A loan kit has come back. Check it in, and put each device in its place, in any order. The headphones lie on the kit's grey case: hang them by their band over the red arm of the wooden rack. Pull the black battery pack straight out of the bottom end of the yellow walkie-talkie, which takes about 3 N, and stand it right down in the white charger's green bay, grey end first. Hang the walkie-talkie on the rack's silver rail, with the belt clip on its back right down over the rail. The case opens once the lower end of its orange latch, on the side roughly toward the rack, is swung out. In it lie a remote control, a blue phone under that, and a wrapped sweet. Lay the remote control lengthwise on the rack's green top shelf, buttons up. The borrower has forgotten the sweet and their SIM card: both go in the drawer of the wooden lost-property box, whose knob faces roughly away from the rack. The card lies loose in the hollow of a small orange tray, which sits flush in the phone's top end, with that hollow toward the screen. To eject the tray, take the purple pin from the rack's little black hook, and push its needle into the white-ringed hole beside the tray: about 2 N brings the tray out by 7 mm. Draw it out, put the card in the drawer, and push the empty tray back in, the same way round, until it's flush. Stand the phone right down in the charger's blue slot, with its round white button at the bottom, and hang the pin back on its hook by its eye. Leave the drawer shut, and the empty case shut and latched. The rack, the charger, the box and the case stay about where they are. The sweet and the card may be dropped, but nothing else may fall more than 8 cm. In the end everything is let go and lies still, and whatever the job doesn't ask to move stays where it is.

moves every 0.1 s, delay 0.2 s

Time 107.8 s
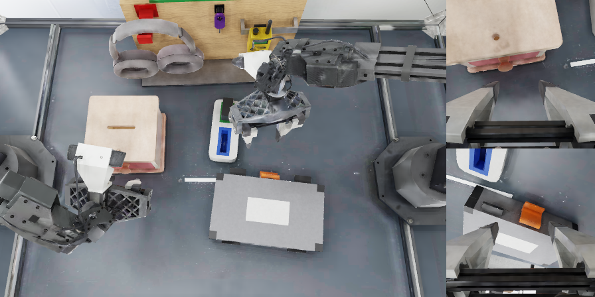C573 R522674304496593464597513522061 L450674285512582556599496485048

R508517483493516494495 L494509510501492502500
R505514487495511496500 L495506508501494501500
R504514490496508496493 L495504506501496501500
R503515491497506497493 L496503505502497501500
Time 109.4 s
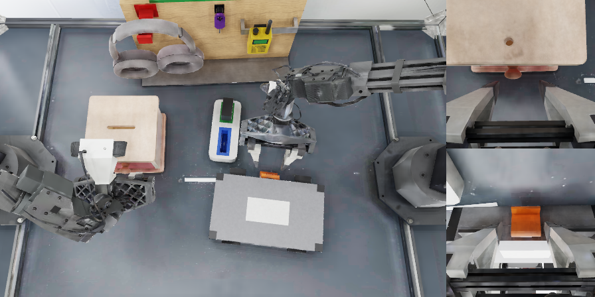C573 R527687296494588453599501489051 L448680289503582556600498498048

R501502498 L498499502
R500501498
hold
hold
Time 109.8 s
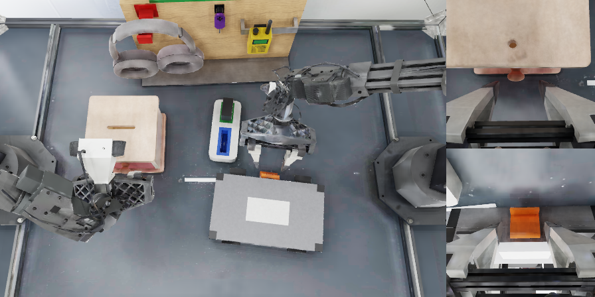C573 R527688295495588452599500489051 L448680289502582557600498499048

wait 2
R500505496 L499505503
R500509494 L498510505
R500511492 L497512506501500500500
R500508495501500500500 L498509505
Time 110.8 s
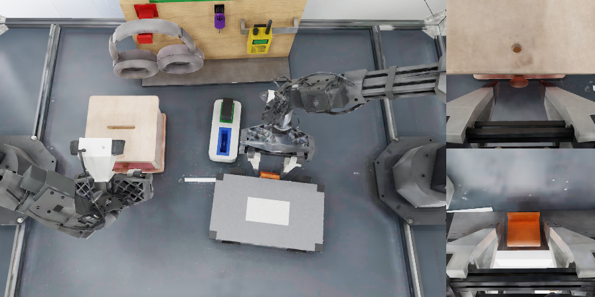C573 R527692292495588453599500490051 L447683292502581558600498499048

R499507496 L500509505
R499505497 L500507504
R499503498 L500504502
L500502501
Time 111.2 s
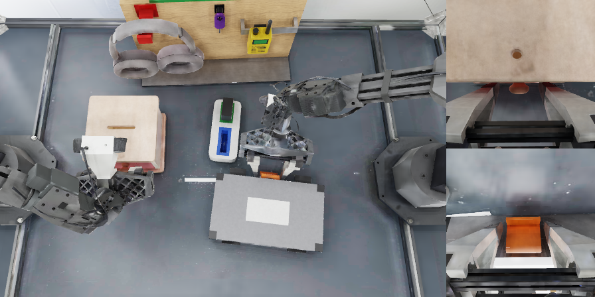C573 R527694291495588453599500489051 L447686293502581558600498499048

L499502501
L499502501
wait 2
R500500500500500500483 L499501500500500501461
R500500500500500500483 L500501499500500500461
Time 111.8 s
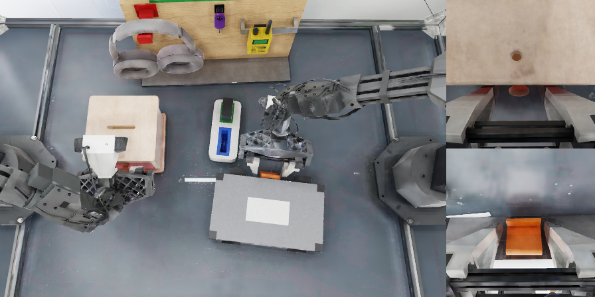C573 R527694291495588453599500489051 L447686294502581558600498499048

R500500500500500500490 L500500500500500500475
R500500500500500500494 L500500500500500500486
R500500500500500500494 L501500499500500500486
R500500500500500500494 L500500499500500500486
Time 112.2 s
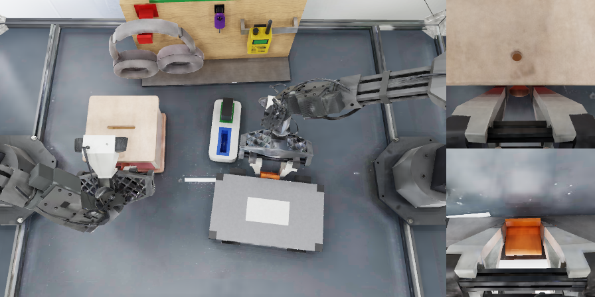C573 R527694291495588453599500489040 L447686294502581558600498499023

R500500500500500500504
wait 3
R501499503508500499500 L500502496
R501499505517500497500 L499503493499501501490
R500497507523500497500 L499503480
R501494508524499497500 L498503468
R501490507524499497500 L499502468
R500487506524499498500 L499502476
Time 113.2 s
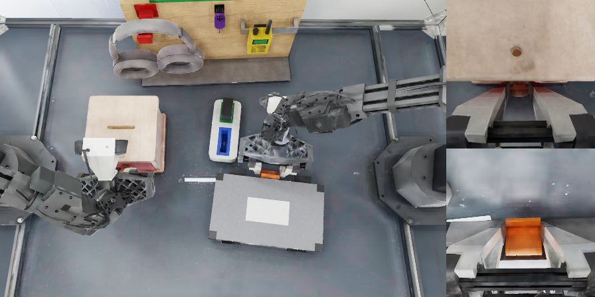C573 R527694293498597474599499489040 L447686290502581559600499499023

R499476505524499498500 L499502483
R497465503524498498500 L499502484
R495458499525498498500 L499502484
R494456496525498498500 L499502484
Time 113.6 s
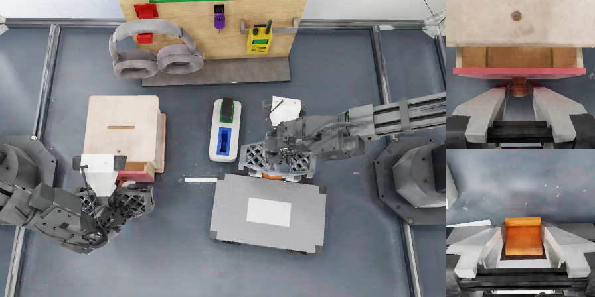C573 R528688294503600505599497487040 L447686285502580559600499499023

R494456493525498499500 L499502484
R494457491524498499500 L499502484
R493458488524498499500 L499502483
R492458485524498499500 L499501483
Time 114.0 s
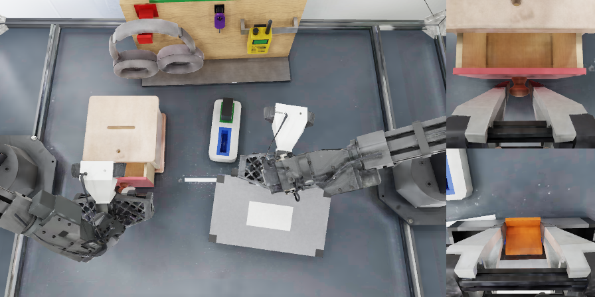C573 R528677292507595530599497487040 L447686282502580559600499499023

R492462484525499498500 L499501484
R492464482525499498500 L499501484
R492468482523499498500 L499501484
R492472482520499499500 L499501485
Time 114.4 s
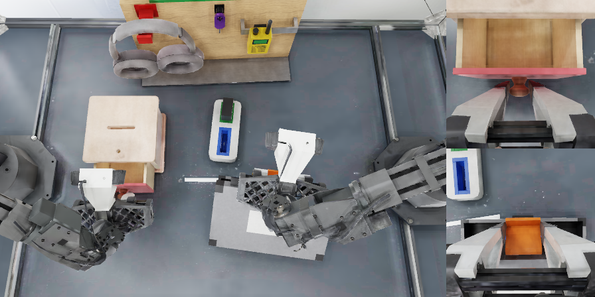C573 R527666286510583555599497487040 L447686279502580559600499499023

R493476485516499499500 L499501487
R494483490510499501500 L500501489
R495486491508499501500 L499501490
R495486491508499501500 L500500490
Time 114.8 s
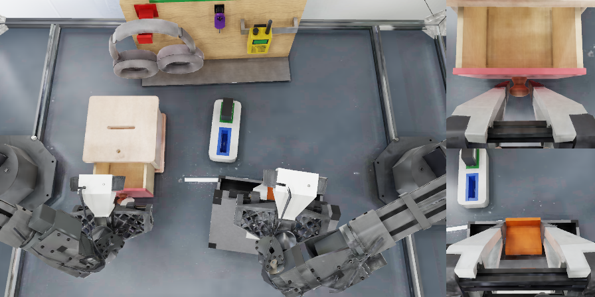C573 R527660281512570570599497487040 L447686276502581559600499499023

R495486491508499501500 L500500489
R495487491508499501500 L499501490
R495487492507499501500 L499501491
R495487492507499501500 L499501490
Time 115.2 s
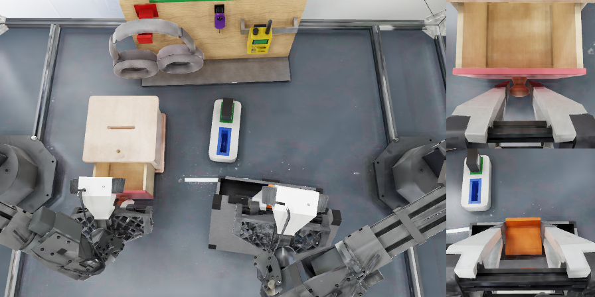C573 R526657279513564576599497486040 L447686275502581559600499499023

R495487492506499501500 L499501490
R495488494505499502500 L500500491
R496490497503499502500 L500500491
R496491498502499502500 L499500492
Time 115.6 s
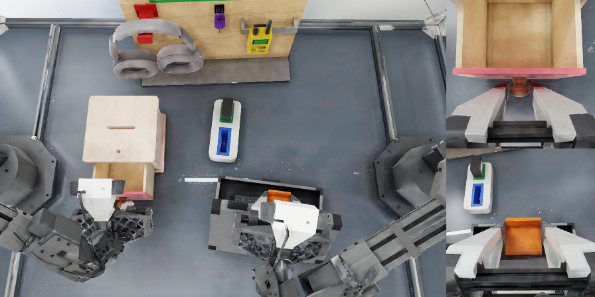C573 R526656276513559580599497486040 L447686275502581559600499499023

R496492498 L499501493
R496492499 L499501493
R496493499 L500501494
R497493500 L500501496
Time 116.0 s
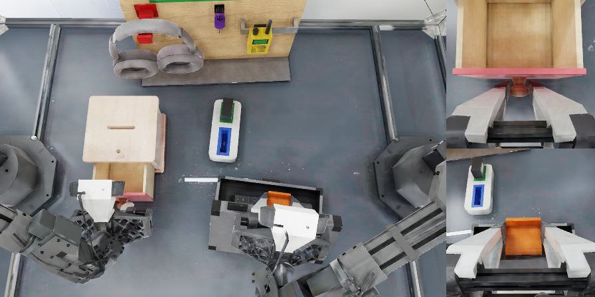C573 R526655276513558580599496486040 L447686274502581559600499499023

R497494501 L500500497
R498495502
R499496502
R500497502
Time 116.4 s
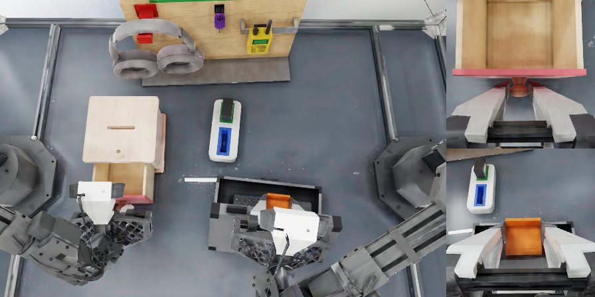C573 R525654275511558581599497488040 L446686273502581558600499498023

R500497502
R500498502
R500498501
hold
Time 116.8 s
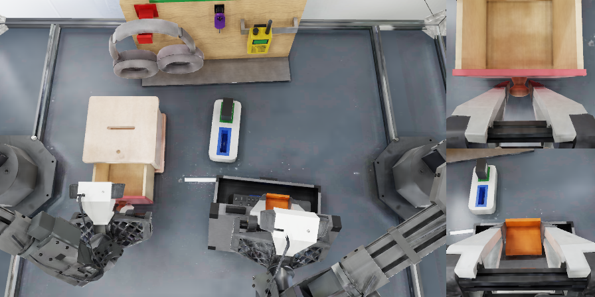C573 R525654275511558581599498488040 L446686273502582558600499498023

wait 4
R500499501500500501514 L501500500500500500520
R499498501500500501513 L500500500500500500520
R500501501499500500509 L501499501501500499515
R500505498 L501499502
R500505495492499500500 L501497501
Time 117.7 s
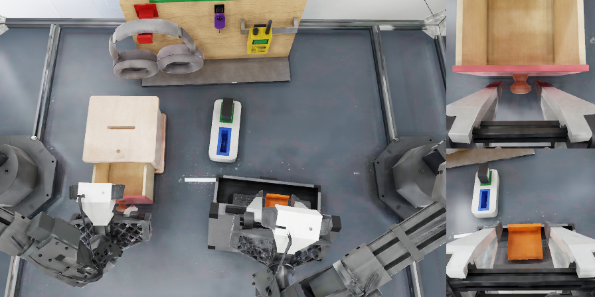C573 R525652277511557581599500487052 L446687272502582557600500498042

R500506492486499501500 L501495499
R500508494480499501500 L501493497
R500511496478499501500 L502492495
R501512498478499502500 L501491494
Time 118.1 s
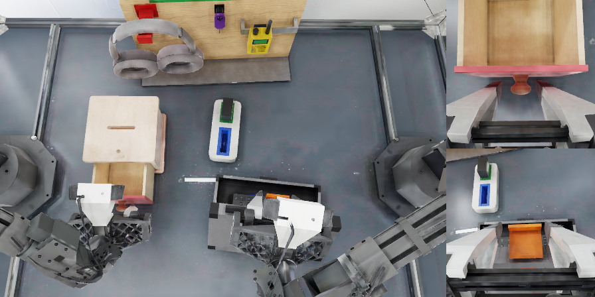C573 R524651276509567573599501487052 L446686272501581558600500497042

R503514499478499501500 L501490495
R503515499477498501500 L502489494
R503516498477498501500 L502489494
R503515498477499501500 L503489494
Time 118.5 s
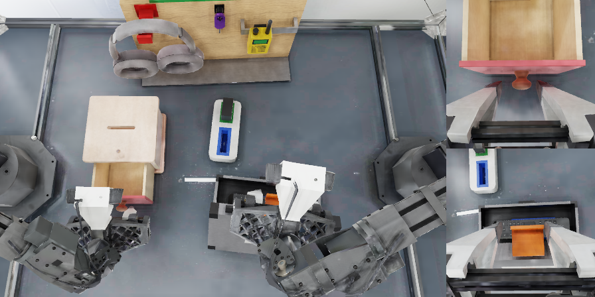C573 R524652276506584553599501487052 L446684271501581559600500498042

R504516497477499501500 L502489493
R503516496477499501500 L502488494
R503516496477499501500 L502488494
R503516496477499501500 L502488494
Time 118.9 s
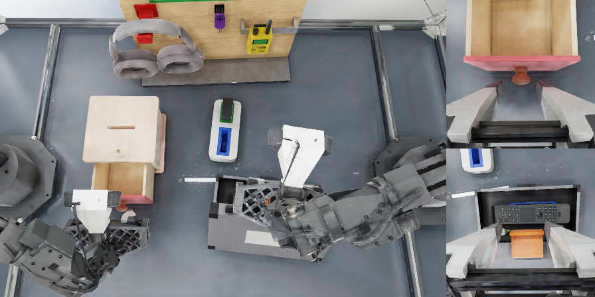C573 R524654277502596529599501488052 L446682269501581559600500498042

R503515496477499501500 L502489494
R502515495477499501500 L502489493
R502515494477500501500 L503489493
R502515494476500502500 L503490495
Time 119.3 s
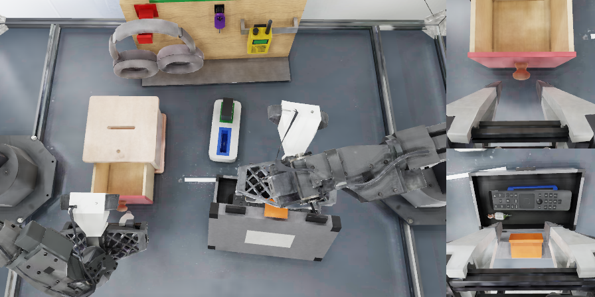C573 R524656278499600504599501490052 L446680268501581559600500498042

R501514494476500502500 L502493497
R501515493476501501500 L502494498
R500518491476501501500 L502494498
R499527483483501500500 L502494498
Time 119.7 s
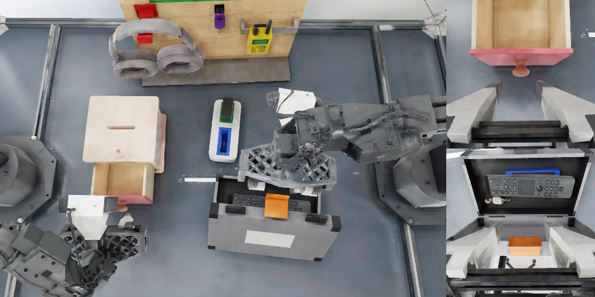C573 R525658279497598478600501491052 L446679267501581559600500498042

R497536476490501499500 L502495498
R497526471496500498500 L502496499
R498512470499499497500 L501498500
R498501467503500496500
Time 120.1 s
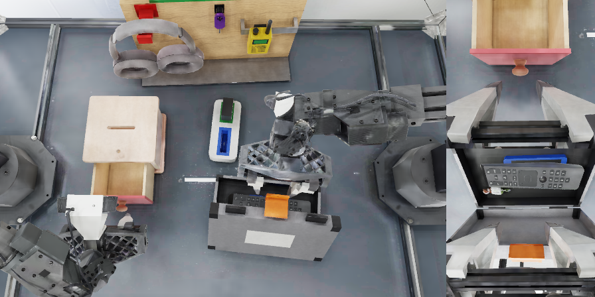C573 R524663275494594467599503489052 L446678266502581558600499498042

R495494465507500497500
R493494461509499497500
R493497456510498497500
R493503453510498497500
